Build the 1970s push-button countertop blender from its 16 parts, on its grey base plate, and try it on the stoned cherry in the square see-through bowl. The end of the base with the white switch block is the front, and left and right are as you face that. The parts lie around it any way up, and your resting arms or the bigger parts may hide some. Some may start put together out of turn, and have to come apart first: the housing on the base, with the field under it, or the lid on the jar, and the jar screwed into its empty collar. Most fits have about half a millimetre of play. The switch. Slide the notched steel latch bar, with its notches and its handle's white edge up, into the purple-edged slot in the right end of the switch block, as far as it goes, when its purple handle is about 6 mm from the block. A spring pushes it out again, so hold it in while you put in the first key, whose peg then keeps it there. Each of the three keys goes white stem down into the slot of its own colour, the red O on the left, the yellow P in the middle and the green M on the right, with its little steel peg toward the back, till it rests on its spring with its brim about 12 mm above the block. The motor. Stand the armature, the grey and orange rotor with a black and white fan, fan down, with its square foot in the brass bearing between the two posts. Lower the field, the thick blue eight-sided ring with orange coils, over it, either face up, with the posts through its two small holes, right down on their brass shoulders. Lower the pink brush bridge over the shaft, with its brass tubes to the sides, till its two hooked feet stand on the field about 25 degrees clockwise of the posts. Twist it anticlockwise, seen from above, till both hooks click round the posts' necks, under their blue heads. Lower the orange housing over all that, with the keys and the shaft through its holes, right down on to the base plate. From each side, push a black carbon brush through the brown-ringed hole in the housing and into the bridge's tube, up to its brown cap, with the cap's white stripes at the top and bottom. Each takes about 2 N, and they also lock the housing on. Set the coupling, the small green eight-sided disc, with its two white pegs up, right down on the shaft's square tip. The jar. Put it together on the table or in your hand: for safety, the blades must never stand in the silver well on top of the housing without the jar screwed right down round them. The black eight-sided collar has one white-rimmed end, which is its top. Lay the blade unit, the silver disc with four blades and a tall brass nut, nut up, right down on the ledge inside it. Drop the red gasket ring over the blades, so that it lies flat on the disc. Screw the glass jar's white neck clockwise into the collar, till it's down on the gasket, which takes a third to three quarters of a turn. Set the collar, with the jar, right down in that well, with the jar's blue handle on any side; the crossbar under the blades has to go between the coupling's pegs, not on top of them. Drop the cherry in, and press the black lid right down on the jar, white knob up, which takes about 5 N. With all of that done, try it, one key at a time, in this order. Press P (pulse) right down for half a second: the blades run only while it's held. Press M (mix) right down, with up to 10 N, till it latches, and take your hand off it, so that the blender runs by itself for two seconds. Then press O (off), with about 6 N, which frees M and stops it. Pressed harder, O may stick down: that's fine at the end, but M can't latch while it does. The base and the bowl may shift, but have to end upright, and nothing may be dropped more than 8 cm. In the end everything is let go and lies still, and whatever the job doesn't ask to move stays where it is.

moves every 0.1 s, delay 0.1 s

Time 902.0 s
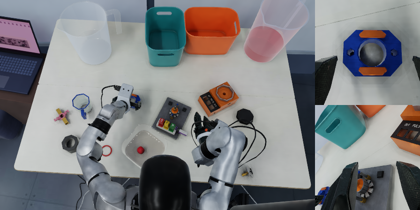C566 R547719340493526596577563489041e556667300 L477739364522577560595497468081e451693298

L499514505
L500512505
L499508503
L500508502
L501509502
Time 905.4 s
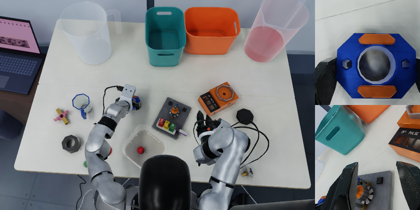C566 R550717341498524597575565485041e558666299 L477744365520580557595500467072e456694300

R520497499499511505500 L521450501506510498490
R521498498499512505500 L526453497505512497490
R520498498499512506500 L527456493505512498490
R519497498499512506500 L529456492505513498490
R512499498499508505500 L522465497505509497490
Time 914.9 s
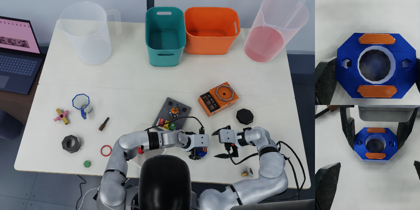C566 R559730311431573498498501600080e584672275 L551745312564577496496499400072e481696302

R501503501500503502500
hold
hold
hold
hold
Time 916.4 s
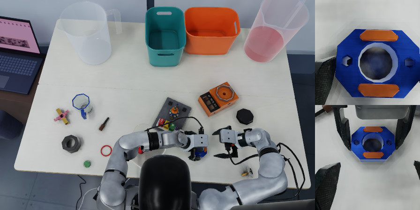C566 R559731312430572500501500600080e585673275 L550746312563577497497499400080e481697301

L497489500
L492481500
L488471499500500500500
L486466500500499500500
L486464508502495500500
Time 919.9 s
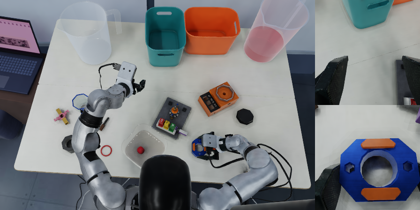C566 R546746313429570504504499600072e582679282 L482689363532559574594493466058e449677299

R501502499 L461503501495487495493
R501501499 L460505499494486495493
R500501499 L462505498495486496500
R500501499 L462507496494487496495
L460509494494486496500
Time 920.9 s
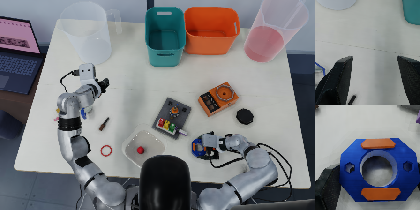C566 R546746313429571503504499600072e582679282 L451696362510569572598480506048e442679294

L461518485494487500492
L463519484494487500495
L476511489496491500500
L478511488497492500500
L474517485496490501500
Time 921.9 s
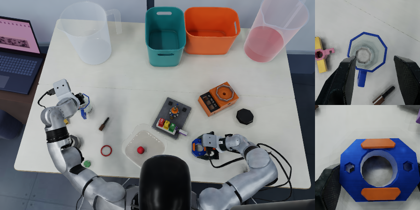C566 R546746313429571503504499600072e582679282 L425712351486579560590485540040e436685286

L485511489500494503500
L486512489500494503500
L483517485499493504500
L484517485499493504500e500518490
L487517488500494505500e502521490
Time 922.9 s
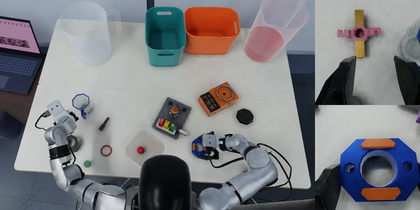C566 R546746313429571503504499600072e582679282 L412731339467579552580495560040e434699276

L493511497500499504500
L494509497499499504500
L495508496499500503500
L496508497499500503500
L496509496
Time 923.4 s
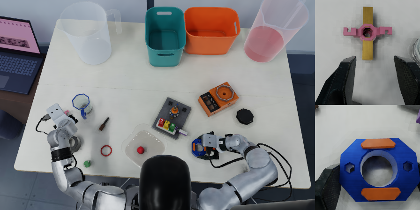C566 R546746313429571503504499600072e582679282 L410734338464578551579496562040e435701275

L496508497499499503500
L496506496
L498504497
L498502497
L499501498
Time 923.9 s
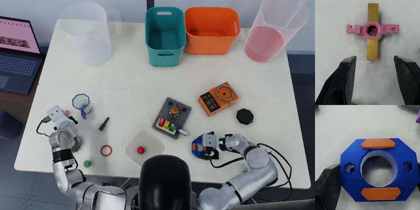C566 R546746313429571503504499600072e582679282 L409737338462577551577497563040e435702274

L499501498
L499501498
hold
hold
hold
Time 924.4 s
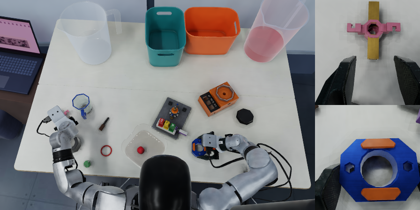C566 R546746313429571503504499600072e582679281 L409737337461577551578498563040e435702274

hold
R501489499
R501477500
R496460510502501502490
R488447526505502506490
R481446538505504508490
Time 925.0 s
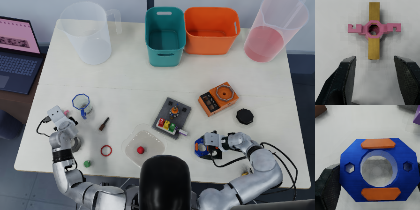C566 R548740312432574501504502600072e582674280 L409737337461577551578498562040e435702274

R475446548505507510490
R473454550505508509490
R473461547505509508490
R474466544506510508490e488499514
R480471534506507507490e493500508
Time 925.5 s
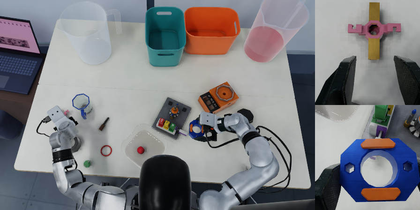C566 R540726327430571506511503599072e578670285 L409737337461577551578498562040e435702274

R477473534506509507490
R472475537505511506490
R467475542505513505490
R475475534506510506490
R475480533505513505490
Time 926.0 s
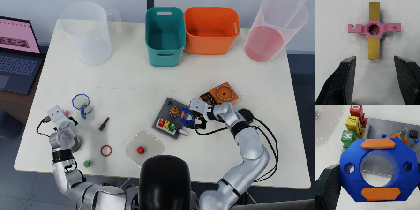C566 R532724339432572514523503597072e572670291 L409737337461577550578498562040e435702274

R471485535504516503490
R470485533504514503490
R480491527505512504490
R486496521506509505490
R486501517505507505490
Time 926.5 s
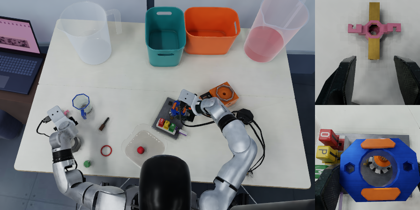C566 R524725349437573526539501592072e565672297 L409737337461577550578498562040e435702274

R491505512502505503490
R495507507501504502490
R499509503499503502490
R501510501498502502490
R501511499498502501490
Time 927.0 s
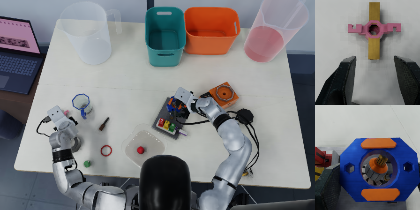C566 R522731351438573529542500591072e563675298 L409737337461577550578498562040e435702274

R498503504502502503490
R495498507504501503490
R495499506502501503490
R497499505501501503490
R498498503
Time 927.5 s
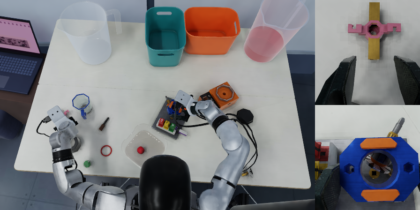C566 R522733352437571530543499590072e562677298 L409737337461577550578498562040e435702274

R498498501
R498498501
R498498501
R498498501
R499498501
R499498501
R499498501
R499498501
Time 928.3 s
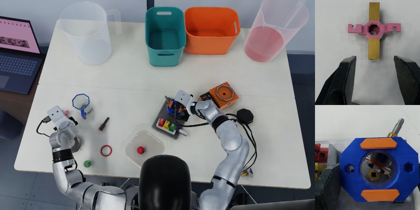C566 R521733352436571530543500590072e562678299 L409737337461577550578499562040e435702274

R500498501
hold
R500498501
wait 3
R501499500
R502499498
R502499497
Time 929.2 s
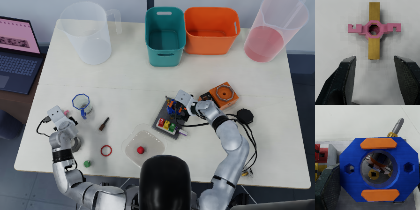C566 R522733352436571531544501590072e563677298 L409737337461577550578499562040e435702274

R502500496
R502500497
R502500496
R503500496
R503500496
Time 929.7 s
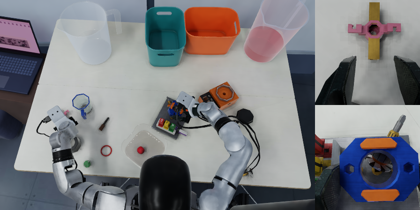C566 R523733350435570530544502590072e565677297 L409737337461577550578499562040e435702274

R503500497
R502500497
R502499497502499498490
R502499498503499499490
R502499498503498499490
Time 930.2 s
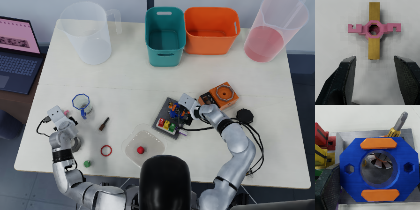C566 R524733348435570530545503589072e567676296 L409737337461577550578499562040e435702274

R503498499503498499490
R501497500503498499490
R500497501503498499490
R499497501503498499490
R498497502503498499490
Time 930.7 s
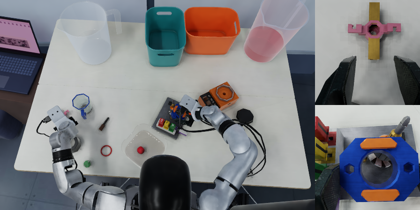C566 R526734347436571530545503589072e568676295 L409737337461577550578499562040e435702274

R498497502503498499490
R499497502503498499490
R499497501502498499490
R498497501
R498497501
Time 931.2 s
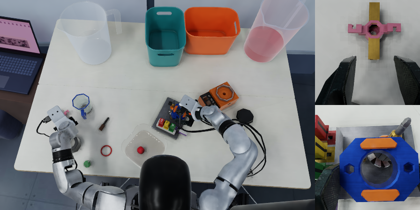C566 R526734347437571531544501590072e568676295 L409737337461577550578499562040e435702274

R498498501
R498498501
R499498501
R499498501
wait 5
R502499500 L507486502505503496500
R503498499 L513473503510505492500
R503498498 L514473504510505491500
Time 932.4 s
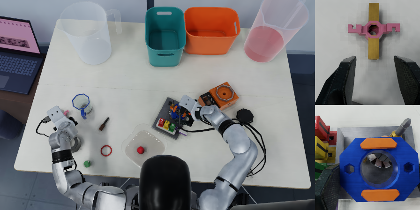C566 R526733347436571530543501590072e568676295 L410735337463577553579496561040e434702273

R504499497 L519472507512506492500
R504499497 L524471508514507493500
R504499497 L521476507512506494500
R505499497 L526479509511507496495
R506499496 L531480510511508497495e510515503
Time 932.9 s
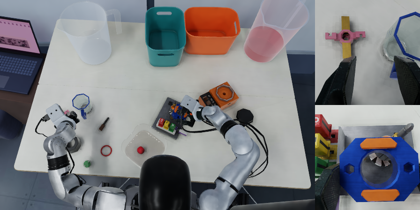C566 R527732346436571530543500590072e569675294 L418723340476569568583478551038e434703270

R506498497 L532482510511508498500e511517504
R508496495 L533483510510509500500
R510495494 L534485511510509503500
R511494493 L540487513510511503500
R514496492 L542490513508511505500
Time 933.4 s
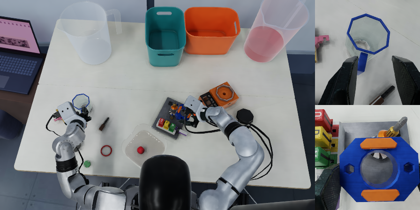C566 R530730345436571531544500590072e572673292 L432717343486559579589472537036e437708271

R518496491 L542493513506511506500
R521497490 L543495512504511506500
R520497489 L543498511503511506494e515508515
R520497489 L544500511501512506494e516507516
R521498489 L544502510500512507500
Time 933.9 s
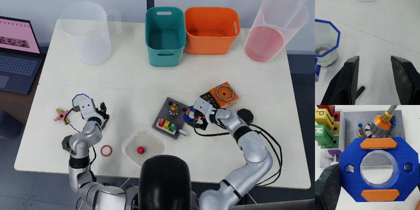C566 R539728342437571531544500590072e576671288 L450714348496551586595477519032e442711275

R513499492 L543504509499513507500
R505501495 L545506508498513506500
R500502497 L545506508497513506500
R501502498 L546507508495514505500
R501502498 L544509507493514505500
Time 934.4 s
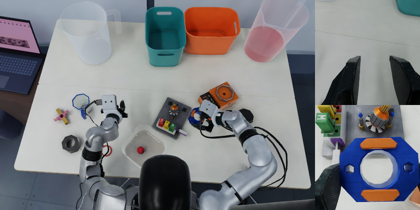C566 R543727340436571531544500590072e578670285 L469714352507552585599486500031e448711283

R501502498 L543509506493513505500
R501502499 L544510504491514503500
R500502499 L545510503490515502500
L541510502490513501500
L542510501490513500500
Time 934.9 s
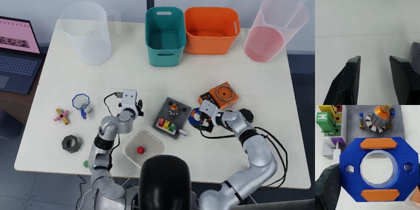C566 R543727340436571531543500590072e578671285 L486717354519561577598492482031e456707292

L545510501489515499500
L538508501490513499500
L538508499489513498500
L538508499489512497500
L532506499491510497500
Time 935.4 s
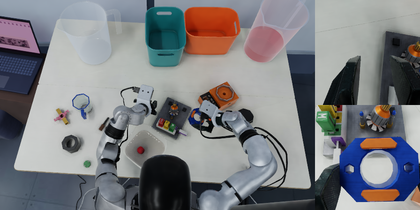C566 R543727339436571531544500590072e578671285 L501720355532571563593487466031e463702298

L527506498492509497500e509484510
L525504498493508497500e508484509
L525502499493507497500
L522502498494506496500
L516500498497505497500
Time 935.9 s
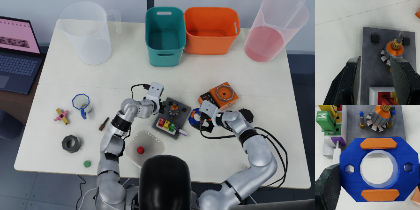C566 R543727339436571530544500590072e578671285 L511723354541577550589480458031e467696302

L513499499498504498500
L515497499498504498500
L515498500498504498500
L516499499497504497500
L515499499497504497500
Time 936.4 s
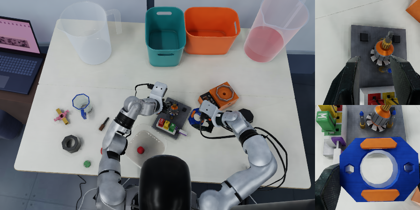C566 R543727339436571530543500590072e578671285 L514724354545578544586475456031e469693303

L515498499498504498500
L511498499499503499500
L509497499
L508496499
L508495500
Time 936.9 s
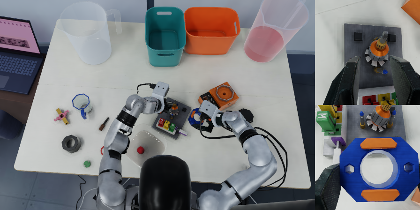C566 R543727339436571530543500590072e578671285 L516725353547579540585472455031e471691304

L508495500
L506496500
L503498499
hold
hold
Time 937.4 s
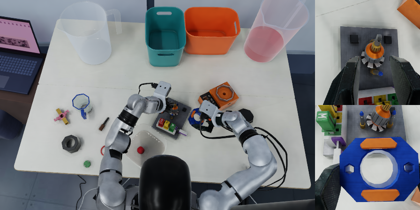C566 R543727339436571530543500590072e578671285 L518724353548578540584473454031e472691304

L502499499
hold
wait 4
L506507503502501502500
L510513505503502504500
L509516507504501506500
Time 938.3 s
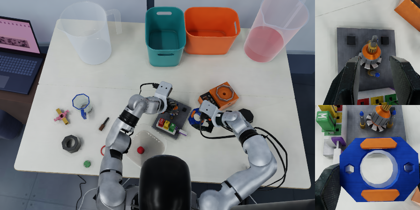C566 R543727339436571530543500590072e578671285 L520724353549578540583472452031e473691304

L503514508503500505500
L502512507503500504500
L501511506502500503500
L500508505501500503500
L499507505
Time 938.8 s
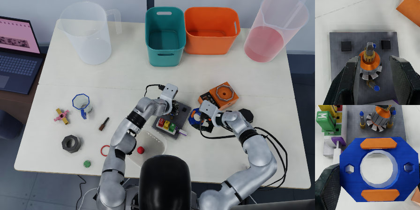C566 R543727339436571530543500590072e578671285 L524730355546578541583477450031e477691304

L499508505
L499508504
L498507505
L499507505
L498505504
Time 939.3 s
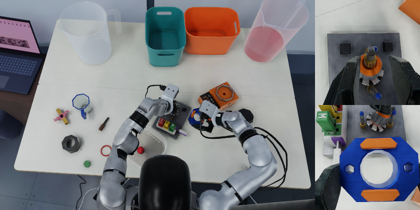C566 R543727339436571530543500590072e578671285 L525732356546579541583477450031e479690304

L497503503
L496501502501499502469
L496501502501499502469
L497501502501500501483
L497501502501500501487
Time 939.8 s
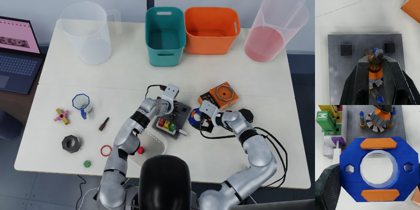C566 R543727339436571530543500590072e578671285 L525733356545579542584478450013e480690304

L498501501501500501487
L497501502501499501487
L497501502
hold
hold
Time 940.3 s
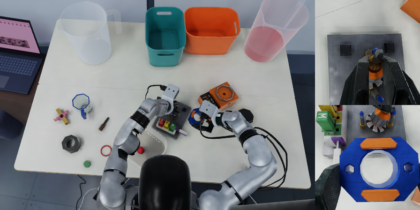C566 R543727339436571530543500590072e578671285 L525733356546579542584478449013e479691304

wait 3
L499499499504498500490
L499497498507497501490
L499495496511495501490
L499493494513494501490
L501490493515494500490
L501491493515494501490
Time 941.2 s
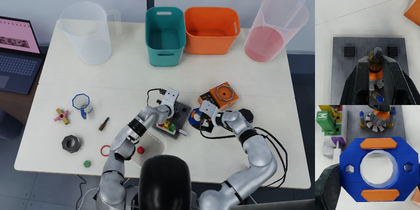C566 R543727339436571530543500590072e578671285 L524732355541571556587487453013e475699301

L502491493516494501490
L504491493516495501490
L507491493515497500490
L508492494513498500490
L508493495508500499490
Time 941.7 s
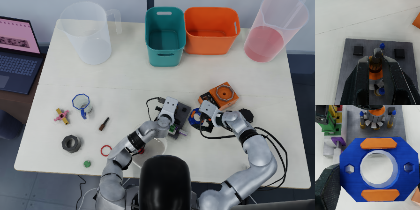C566 R543727339436571530543500590072e578671285 L522731353532558575592499461013e472708295

L508494497503501498490
L507496498
L506497498
L506497498
L506498498
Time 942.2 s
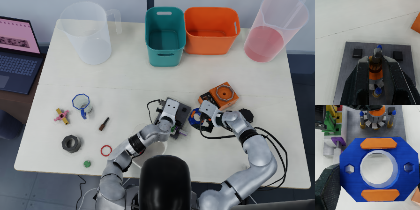C566 R543727339436571530543500590072e578671285 L523730353532554578592500462013e472710294

L505498498
L503498499
L502498499
L502499499
hold
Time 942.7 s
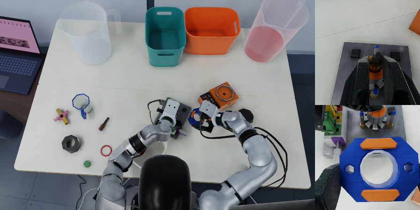C566 R543727339436571530543500590072e578671285 L523730353533554578592500462013e472710294

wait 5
L500500500501505500490
L501501500501510499490
L501501500502514499490
L501501501502514499490
L500501501502509500490
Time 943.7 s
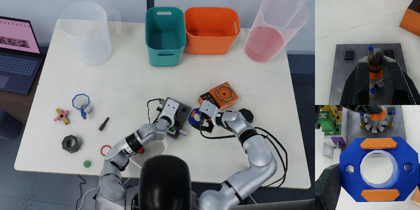C566 R543727339436571530543500590072e578671285 L525730352545553572585498448013e469709295

L500501501502504500490
L498502502
L496502503
L495503503
L494503502
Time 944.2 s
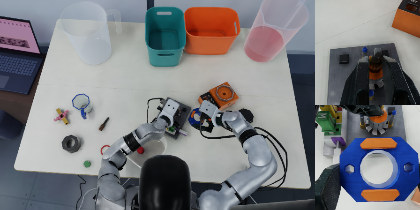C566 R543727339436571530543500590072e578671285 L526730352550551570583498444013e468708295

L494504502
L495503502
L498501502
L498501501
hold
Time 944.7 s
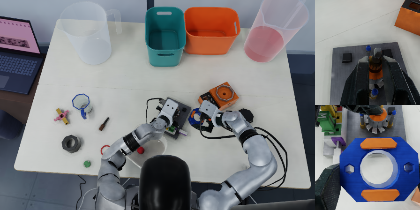C566 R543727339436571530543500590072e578671285 L525731352549551571583498444013e467708295

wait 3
L499501500
L498502501
L498502501
L499503500
L499504500
L499505500
L499506499
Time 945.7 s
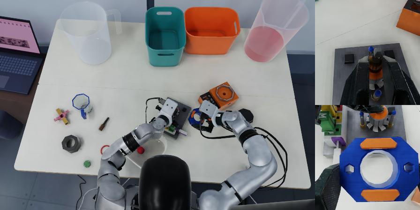C566 R543727339436571530543500590072e578671285 L525730353549550572583498445013e467708295

L499507499
L499508498
L499508498
L499508498
L499508498
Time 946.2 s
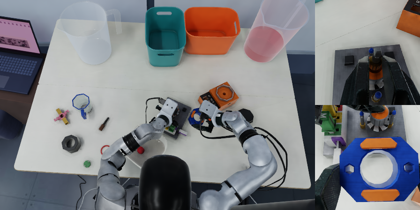C566 R543727339436571530543500590072e578671285 L525730353549549572583499445013e467708295

L499508498
L499508498
L499508498
L499508497
L499508497
L499508497
L499508497
L499508497
L499508497
L499508497
L499504498496500502490
L500500499494500502490
L501500500491500503490
L502499503490499503490
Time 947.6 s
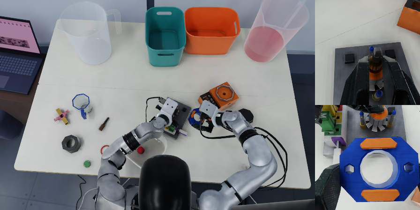C566 R543727339436571530543500590072e578671285 L524731353547555569583499445013e468707296

L503498503493500501490
L503500501496500500490
L502501499
L503499500
L504498500
